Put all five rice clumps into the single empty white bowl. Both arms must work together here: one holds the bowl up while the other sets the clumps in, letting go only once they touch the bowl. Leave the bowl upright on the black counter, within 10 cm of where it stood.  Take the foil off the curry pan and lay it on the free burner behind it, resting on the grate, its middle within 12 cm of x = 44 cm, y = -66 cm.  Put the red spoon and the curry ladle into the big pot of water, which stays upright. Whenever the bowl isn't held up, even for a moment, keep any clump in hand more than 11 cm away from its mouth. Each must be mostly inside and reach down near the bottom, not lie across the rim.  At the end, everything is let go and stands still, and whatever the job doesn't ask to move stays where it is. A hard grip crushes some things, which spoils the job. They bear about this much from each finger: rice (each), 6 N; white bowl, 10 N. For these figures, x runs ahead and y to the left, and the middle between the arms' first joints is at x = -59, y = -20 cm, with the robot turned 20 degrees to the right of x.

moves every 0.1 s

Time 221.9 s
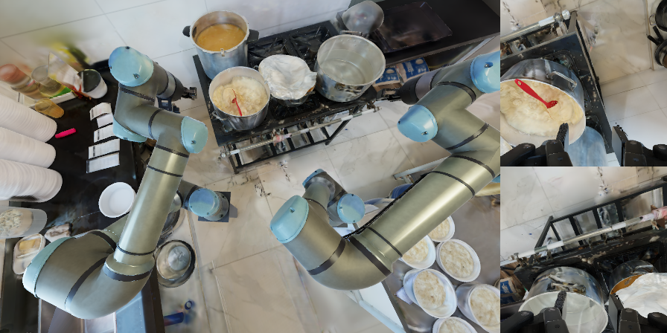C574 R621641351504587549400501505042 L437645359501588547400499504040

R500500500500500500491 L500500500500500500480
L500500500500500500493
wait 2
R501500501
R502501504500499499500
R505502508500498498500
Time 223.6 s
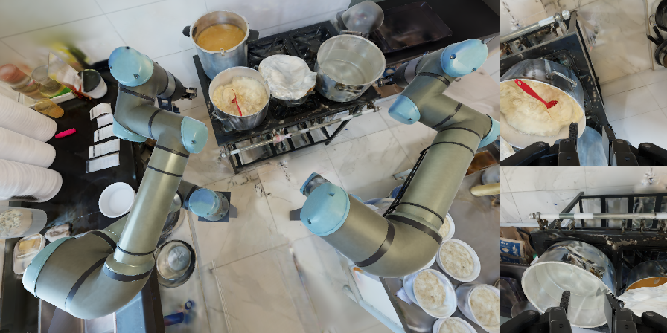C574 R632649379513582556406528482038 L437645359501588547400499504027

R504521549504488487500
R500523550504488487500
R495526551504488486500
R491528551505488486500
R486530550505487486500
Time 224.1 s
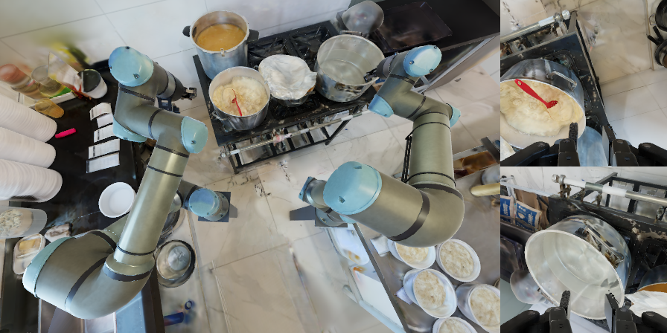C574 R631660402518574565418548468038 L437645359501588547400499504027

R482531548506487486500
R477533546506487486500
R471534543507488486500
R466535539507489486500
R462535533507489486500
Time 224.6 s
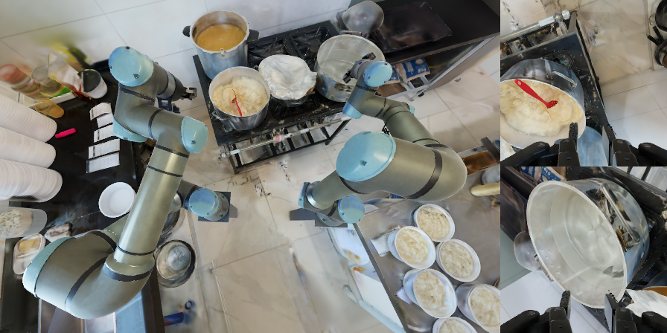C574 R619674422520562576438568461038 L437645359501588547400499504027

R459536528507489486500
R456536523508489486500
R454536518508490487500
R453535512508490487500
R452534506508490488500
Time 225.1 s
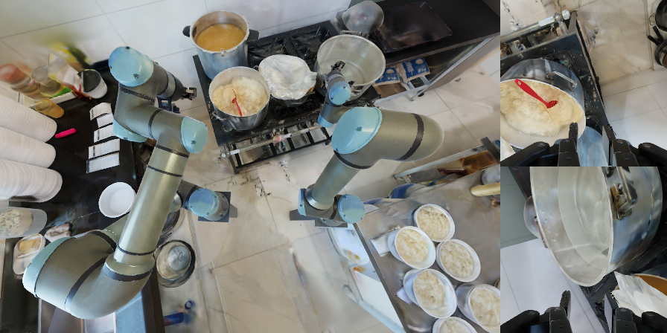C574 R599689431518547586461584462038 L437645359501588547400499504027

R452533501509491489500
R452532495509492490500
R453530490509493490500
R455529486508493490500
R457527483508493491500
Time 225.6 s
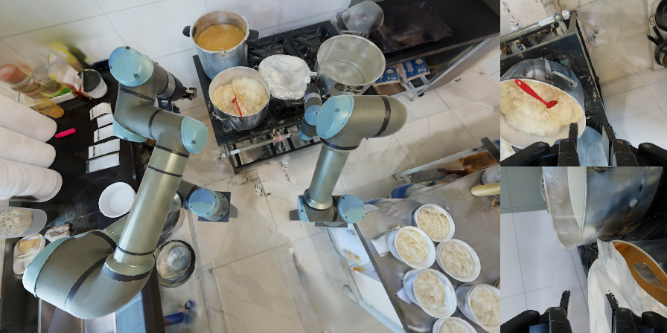C574 R578702428514532594480593471038 L437645359501588547400499504027

R461525479508494492500
R463523476508494493500
R467521475507495493500
R470519475506495494500
R474517475506496494500
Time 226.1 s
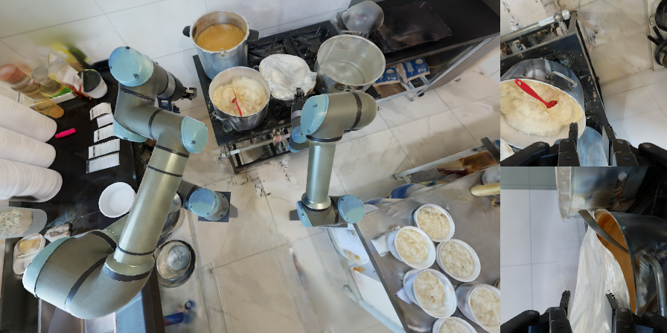C574 R563712417508520598492598481038 L437644359501588547400499504027

R477515475506497495500
R480513477505497496500
R483511479504498497500
R487509482503498497500
R490508485503498498500
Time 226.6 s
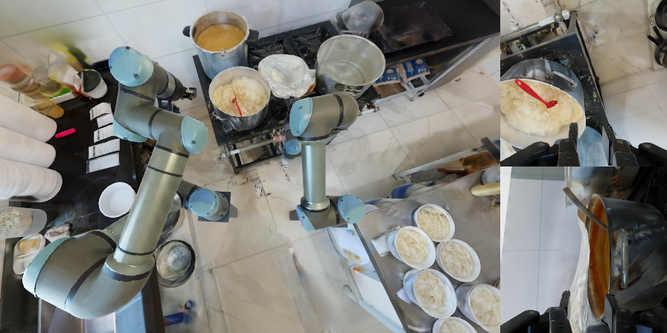C574 R554716408505512599498599488038 L437644359501588547400499504027

R493506489502498498500
R495504493
R498502496
hold
hold
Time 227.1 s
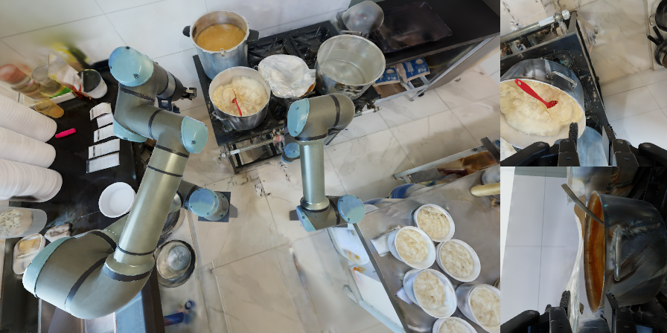C574 R553718405504511599500599489038 L437644359501588547400499504027

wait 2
R500500514
R501497541
R501495552
R501496535
R500497511
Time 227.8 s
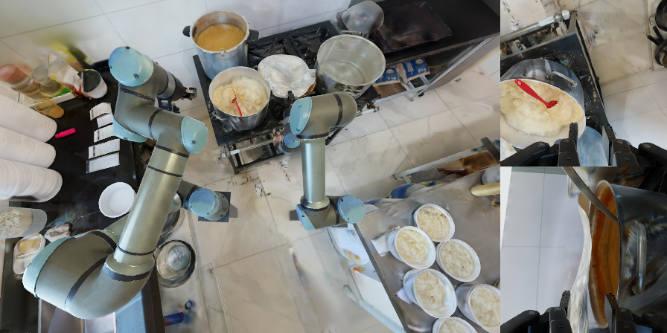C574 R553717419504511599500599489038 L437644359501588547400499504027

hold
hold
hold
R500499501501500500462
R500499501501500500462
R500500500500500500463
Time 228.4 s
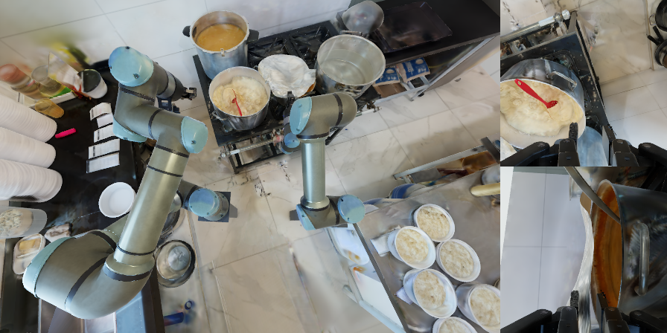C574 R553716419504510599500600490017 L437644359501588547400499504027

R500501500499500500479
R500501500499500500487
R500501500500500500488
R500501499500500500488
hold
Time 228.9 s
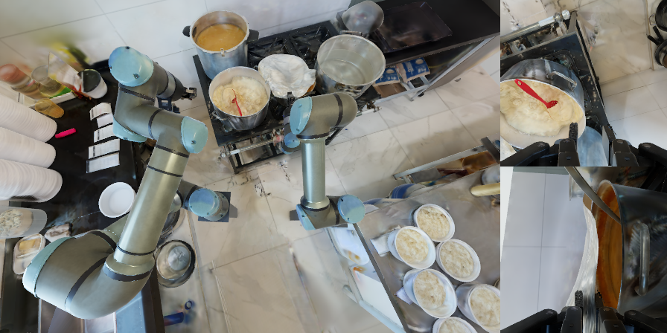C574 R553716419504510599500599490013 L437644359501588547400499504027

hold
hold
R502490509501500500490
R508459533504501501490
R518413560509501501490
R529371574512501500489
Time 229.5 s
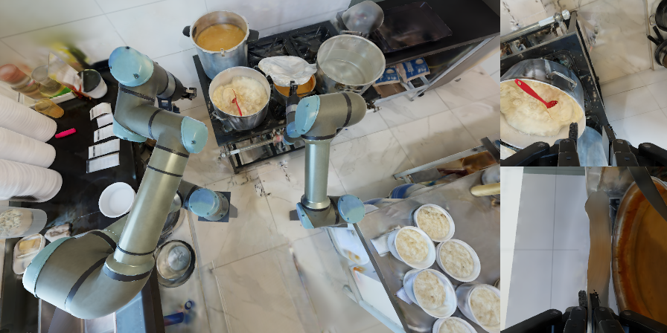C574 R557699432505505600499600495005 L437644359501588547400499504027

R522405549509501499495
R525399540509501499500
R524402530508501499500
R527394529509501499500
R513447510505500499496
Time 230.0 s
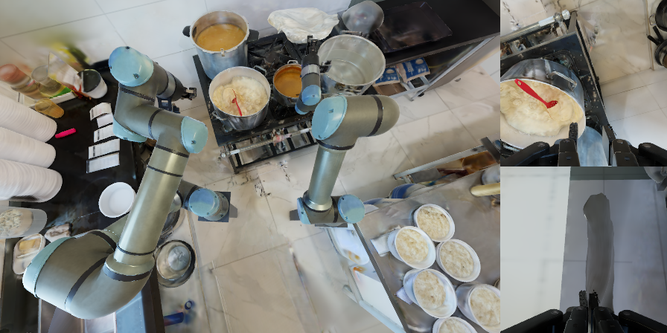C574 R568657449506493600500600507004 L437644359501588547400499504027

R504484502
R500495499
R500496499
R500496499
R500496499
R500497499
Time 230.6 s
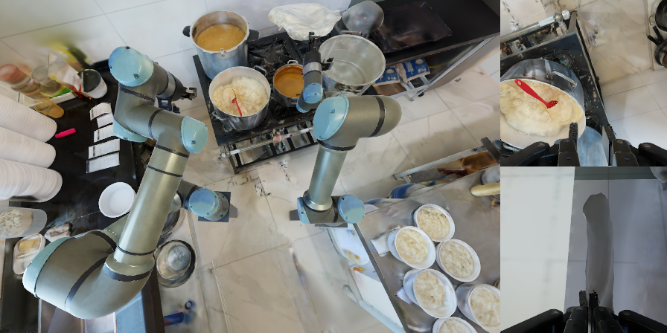C574 R569653450506491599501600508004 L437644359501588547400499504027

R500498500
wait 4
R500501504499501500496
R499506514498501501496
R497514529496501502496
R494524545493502503496
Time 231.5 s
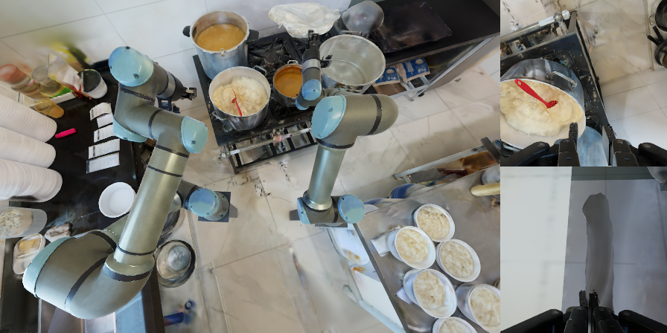C574 R569655456507494600500600506004 L437644359501588547400499504027

R492531556491503503496
R490537564490503503496
R488543568489503503496
R486548570488504503496
R483553567487505503496
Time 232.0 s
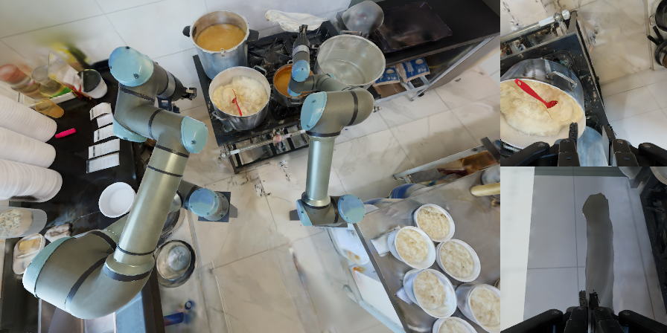C574 R564672485513511599495599490004 L437644359501588547400499504027

R482556563487505502496
R481557557487505502496
R481557549488504501496
R481555541489504501496
R482551532490504500496
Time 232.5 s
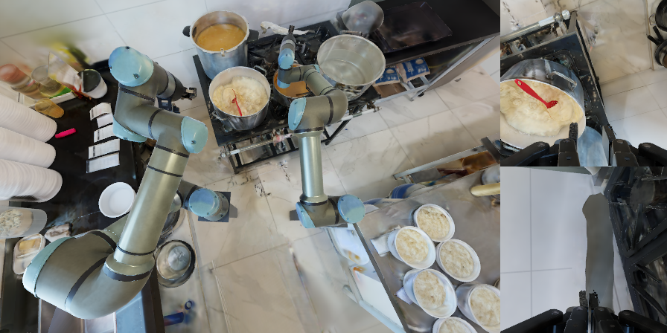C574 R556695508519529594491596473004 L437644359501588547400499504027

R485545525491504500496
R487539518492503499496
R490530512494502500496
R493520506496502500496
R497513502
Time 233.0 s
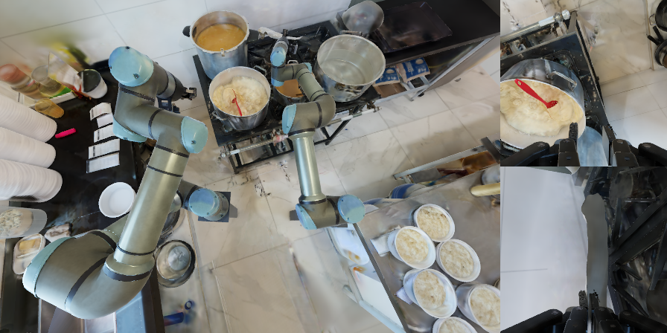C574 R551707515523537590490593465005 L437644359501588547400499504027

R499509500
R500507500
R500507500
R500507500
R500506500
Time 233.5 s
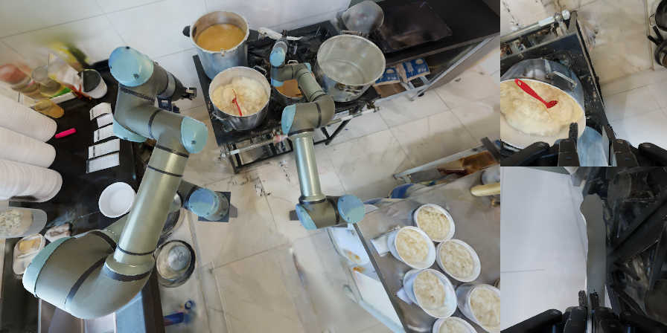C574 R551708515524537590490593464006 L437644359501588547400499504027

R500505500
R500503500
R500502500
hold
hold
R499509500497499500494
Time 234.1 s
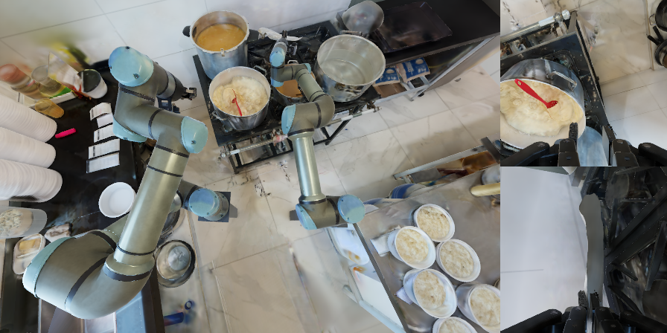C574 R551709515524538590490593464006 L437644359501588547400499504027

R498531500490499502494
R496559498481499504494
R496576494476500506492
R496572490477501506486
R498552490483501505481
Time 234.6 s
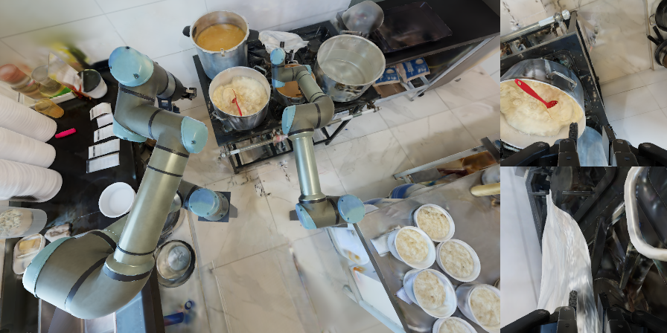C574 R549735513519563575484577439025 L437644359501588547400499504027

R499524495492501502476
R500506499498500501474
R500499501500500500474
R500498500500500500474
R500497500
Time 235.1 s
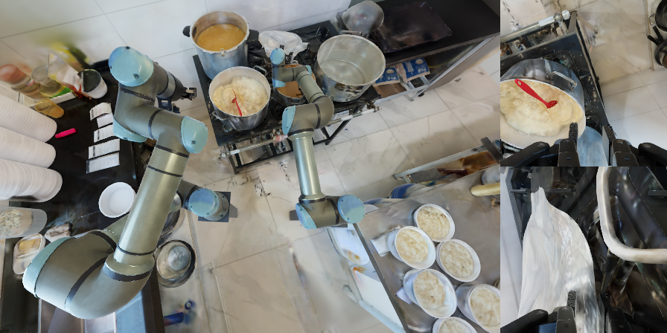C574 R549740512519567571483574435026 L437644359501588547400499504027

R500497500
R500497500
R500497500
R500498500
hold
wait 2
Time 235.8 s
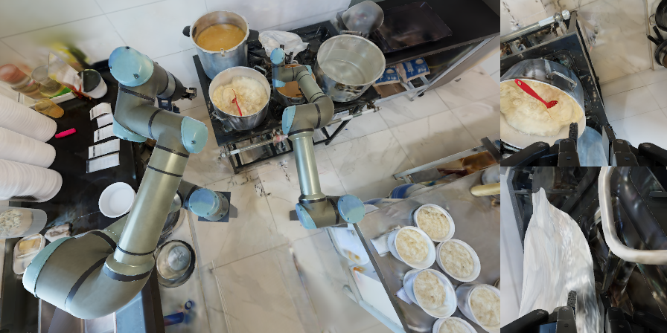C574 R549739512519567572483574435026 L437644359501588547400499504027

R500499500500500500514
R500499500500500500513
R500499500500500500513
R500500500500500500509
hold
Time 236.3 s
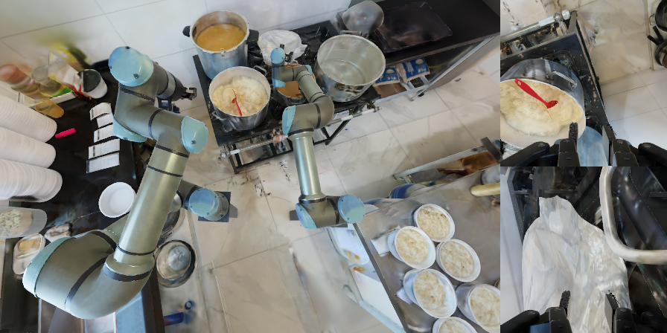C574 R549739512519567572483574435038 L437644359501588547400499504027

hold
hold
hold
hold
R499491497
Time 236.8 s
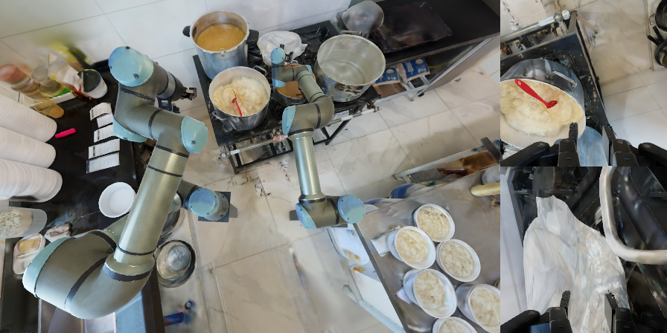C574 R549739512519567572483574435038 L437644359501588547400499504027

R499470489
R498444476
R499428466
R499431462
R500451470
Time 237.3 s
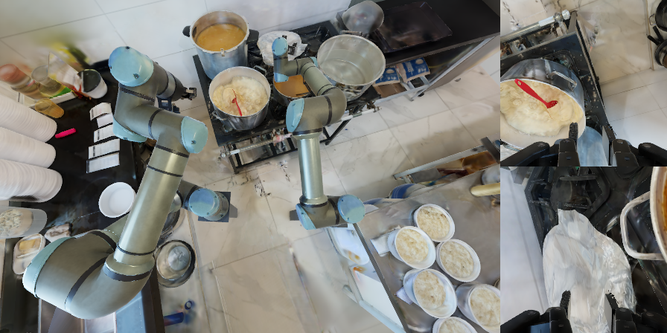C574 R549715500519567572483574435038 L437644359501588547400499504027

R500476484
R500494496
hold
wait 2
R504501499499501502500
R515504495496503506500
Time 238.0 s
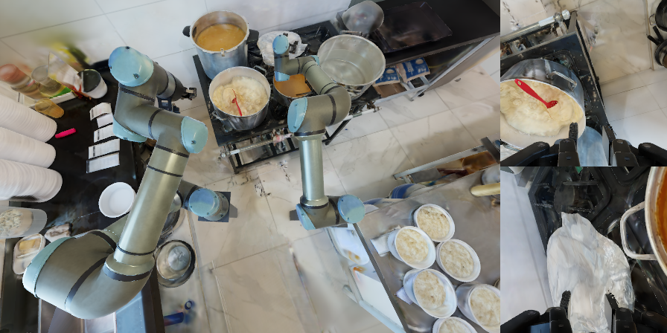C574 R549711497519567572483574435038 L437644359501588547400499504027

R530508487491506513500
R546509477486511521500
R555509464482516527500
R560507450479521532500
R559504437477525536500
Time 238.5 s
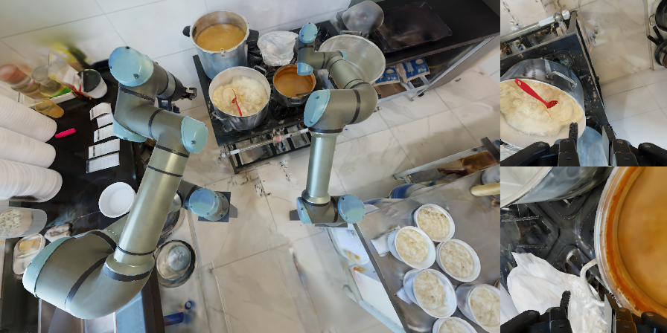C574 R568716485505585553450548428038 L437644359501588547400499504027

R554499426476529539500
R546492418475532539500
R537485416474534538500
R527479419475534536500
R519476429477532533500
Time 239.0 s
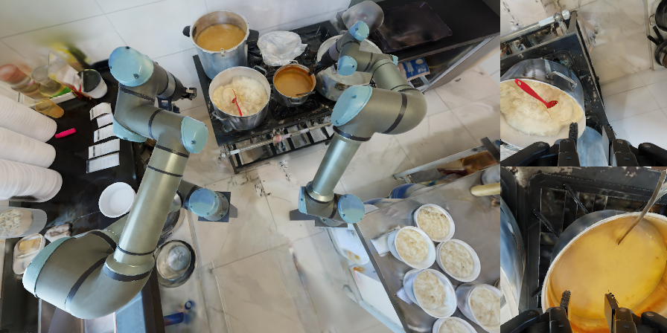C574 R588711446465591522410474465038 L437644359501588547400499504027

R512476440481528527500
R508480456485521521500
R504487472490514513500
R502493489495506506500
R500498497
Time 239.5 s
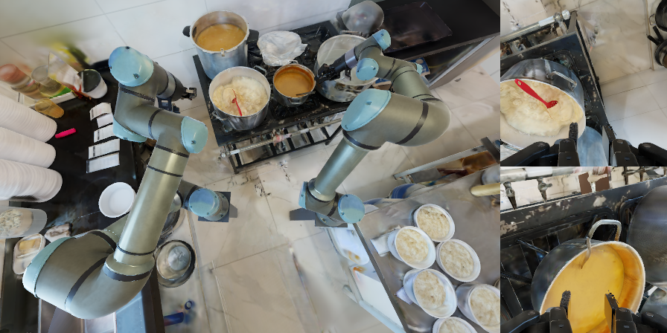C574 R590705431448584517415448494038 L437644359501588547400499504027

hold
hold
hold
R495509493
R484529478500498500500
R473546462500497500500
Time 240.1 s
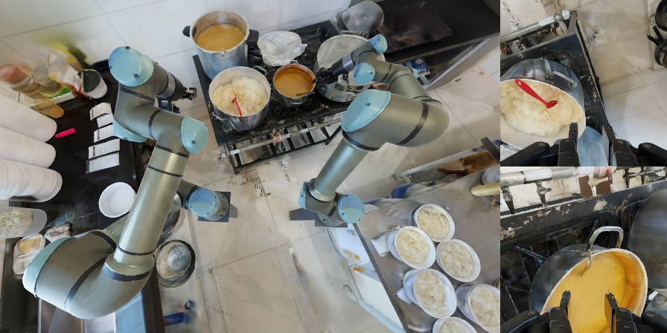C574 R587710427448584516415448494038 L437644359501588547400499504027

R474543463500497500500
R485522478
R496505494
hold
hold
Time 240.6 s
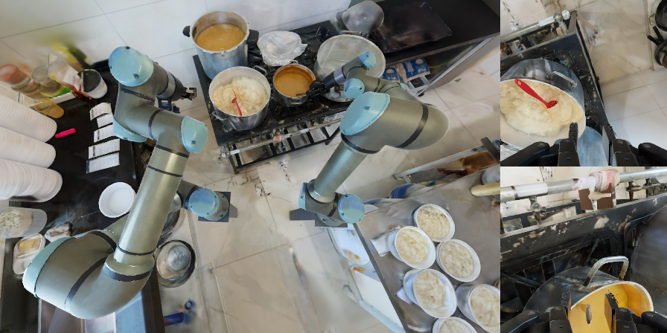C574 R582719419447584515415448492038 L437644359501588547400499504027

hold
R500500500500500500462
R500500500500500500462
R500500500500500500463
R500500500500500500480
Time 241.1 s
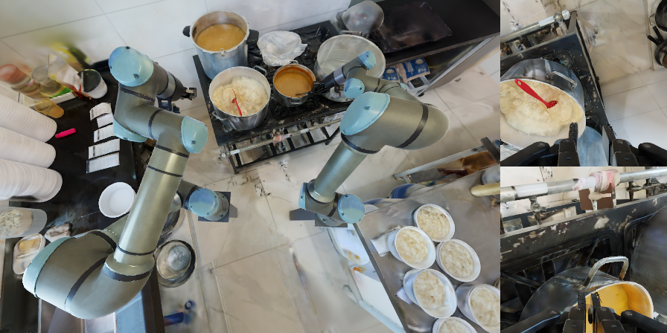C574 R582719419447584515415448492008 L437644359501588547400499504027

R500500500500500500492
R500500500500500500493
R500500500501500500493
hold
R501490503
R505464508
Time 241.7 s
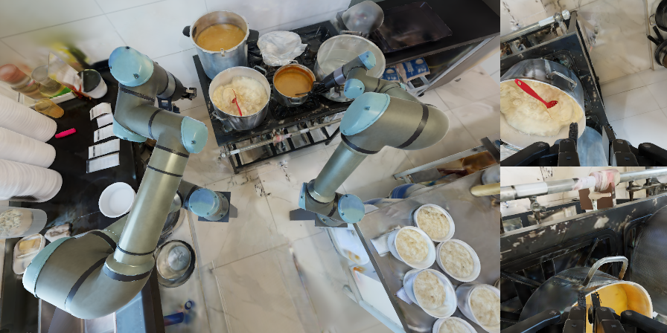C574 R582717420447584515415448492008 L437644359501588547400499504027

R508429513
R510401512
R507391506
R504401498
R502431495
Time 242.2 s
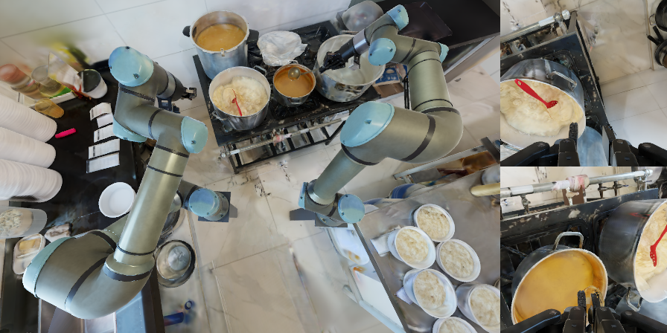C574 R585679423447584516415448492008 L437644359501588547400499504027

R501467496
R501491499
hold
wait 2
R506499504
R524497514502499498493
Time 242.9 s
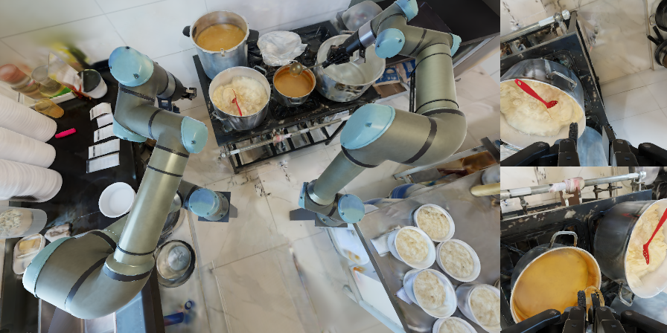C574 R585671422447584516415448491008 L437644359501588547400499504027

R549495527503498495493
R575494537505498492493
R595494541505497490493
R610496539506497489493
R617498534505496488493
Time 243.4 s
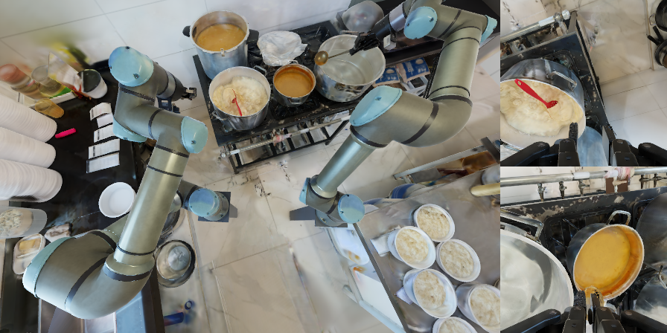C574 R624667438459589521409461484008 L437644359501588547400499504027

R618500525505496488493
R611501516503496489493
R598503508502496491493
R576504503501497493493
R549505500501498495493
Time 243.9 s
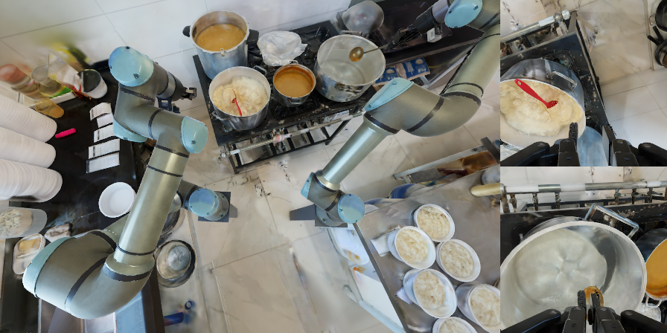C574 R668667443471593523406476477008 L437644359501588547400499504027

R522504499
R506503500
hold
hold
hold
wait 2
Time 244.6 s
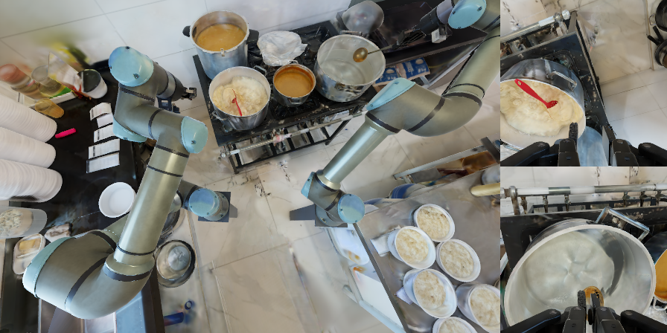C574 R671668443472593523405478477008 L437644359501588547400499504027

hold
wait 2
R501513501499500499493
R504546503496500497493
R506586504492500495493
R505611501489500494493
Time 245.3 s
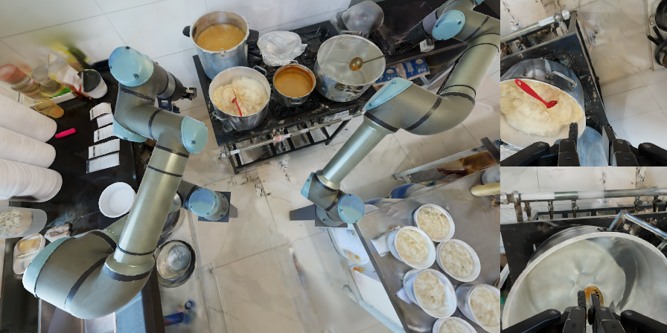C574 R672682444475595519405480477007 L437644359501588547400499504027

R501608497490500494493
R498579494493500495493
R498539496497500497493
R499510498
hold
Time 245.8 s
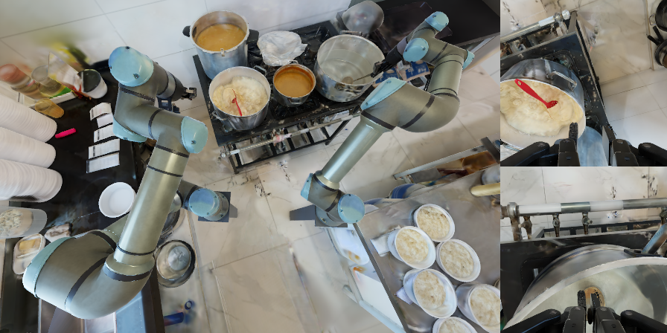C574 R673712443482598511403484479008 L437644359501588547400499504027

hold
hold
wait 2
R500500499499500500531
R500500499499500500531
R500500499499500500531
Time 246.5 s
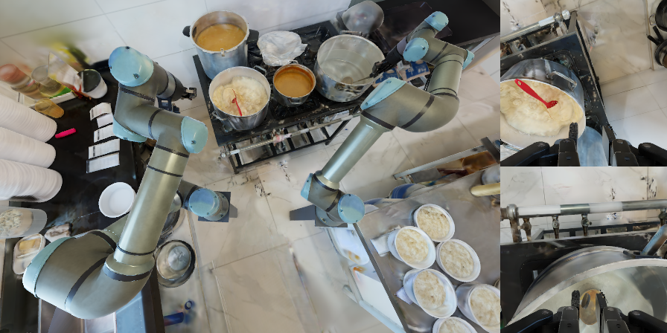C574 R673712443482598509403484479025 L437644359501588547400499504027

R500500500500500500519
R500500501500500500506
hold
hold
hold
